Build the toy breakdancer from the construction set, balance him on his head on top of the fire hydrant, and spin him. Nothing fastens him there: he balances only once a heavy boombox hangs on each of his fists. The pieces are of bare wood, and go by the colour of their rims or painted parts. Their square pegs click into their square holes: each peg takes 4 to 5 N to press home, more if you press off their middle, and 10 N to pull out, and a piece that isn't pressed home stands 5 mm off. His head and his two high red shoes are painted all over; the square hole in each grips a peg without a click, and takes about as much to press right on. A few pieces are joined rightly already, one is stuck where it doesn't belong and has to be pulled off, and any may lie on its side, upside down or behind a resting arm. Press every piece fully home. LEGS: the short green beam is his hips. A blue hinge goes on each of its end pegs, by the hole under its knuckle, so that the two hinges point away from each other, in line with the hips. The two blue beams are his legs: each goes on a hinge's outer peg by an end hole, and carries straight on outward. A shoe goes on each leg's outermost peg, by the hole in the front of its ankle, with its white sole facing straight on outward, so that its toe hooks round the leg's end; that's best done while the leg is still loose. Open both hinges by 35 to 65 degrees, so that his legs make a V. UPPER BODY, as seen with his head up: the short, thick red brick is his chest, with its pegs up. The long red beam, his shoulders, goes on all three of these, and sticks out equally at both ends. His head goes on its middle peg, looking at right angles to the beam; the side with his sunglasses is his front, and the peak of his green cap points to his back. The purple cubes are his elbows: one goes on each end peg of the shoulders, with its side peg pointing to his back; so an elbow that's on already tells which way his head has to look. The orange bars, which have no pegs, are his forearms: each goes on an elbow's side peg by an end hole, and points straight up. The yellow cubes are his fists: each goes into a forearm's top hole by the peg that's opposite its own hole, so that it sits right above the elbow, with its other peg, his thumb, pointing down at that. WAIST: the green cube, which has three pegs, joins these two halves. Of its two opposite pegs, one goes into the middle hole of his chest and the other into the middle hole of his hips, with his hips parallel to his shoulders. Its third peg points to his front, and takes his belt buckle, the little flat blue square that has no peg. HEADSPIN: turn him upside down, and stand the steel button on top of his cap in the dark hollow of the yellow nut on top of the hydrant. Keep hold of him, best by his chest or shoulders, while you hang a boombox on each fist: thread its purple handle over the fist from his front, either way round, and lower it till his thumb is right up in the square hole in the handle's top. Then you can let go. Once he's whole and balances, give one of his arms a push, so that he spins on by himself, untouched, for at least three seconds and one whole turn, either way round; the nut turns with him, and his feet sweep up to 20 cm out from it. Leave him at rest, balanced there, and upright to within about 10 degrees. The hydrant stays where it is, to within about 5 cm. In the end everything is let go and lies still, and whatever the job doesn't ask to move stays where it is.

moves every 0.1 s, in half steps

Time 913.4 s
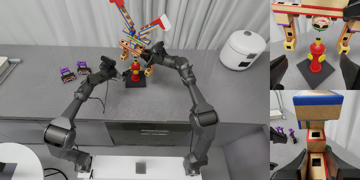C556 R511647409424523561562499578031 L486659395554539574580502440099

R494526506493498498490 L510496490497506497500
R494522503 L512496489497506497500
R496518501 L512496489497506497500
R496514499 L510496490497506497500
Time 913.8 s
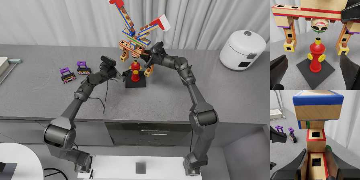C556 R511648409424524560562499578031 L486659395554539574580502440099

R496514499 L510496490497506497500
R496514499 L512496489497506497500
R496514499 L512496489497506497500
R496514499 L510496490497506497500
R496514499 L510496490497506497500
R496512499 L512496489497506497500
R497510500 L512496489497506497500
R499506501 L512496489497506497500
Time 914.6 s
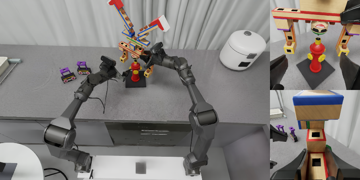C556 R511649409424525559561500579031 L486659395554539574580502440099

R499504501 L510496490497506497500
L510496490497504497500
L509496492497504497500
L507494493
L507494493
L507494493
